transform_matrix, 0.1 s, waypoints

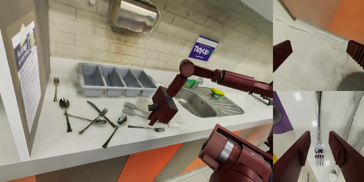R 367 -517 63, 9 10 -99, 74 -68 0, 29. L 483 391 -438, 53 -1 -85, -3 -100 0, 92. Base. Head -49 40. Camera 205 -33 491, 45 -73 -51, -70 -65 30
right matrix: 0.669 0.737 0.092 0.367 0.731 -0.675 0.095 -0.517 0.133 0.004 -0.991 0.063; gripper: 0.029
left matrix: 0.850 -0.028 0.526 0.483 -0.025 -1.000 -0.013 0.391 0.526 -0.002 -0.850 -0.438; gripper: 0.092
base: 0.000 0.000 0.000
head: -0.851 0.699

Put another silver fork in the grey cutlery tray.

right matrix: 0.681 0.728 0.085 0.367 0.722 -0.686 0.094 -0.517 0.127 -0.002 -0.992 0.033; gripper: 0.028
left matrix: 0.849 -0.029 0.527 0.483 -0.025 -1.000 -0.014 0.391 0.527 -0.001 -0.850 -0.438
head: -0.847 0.698
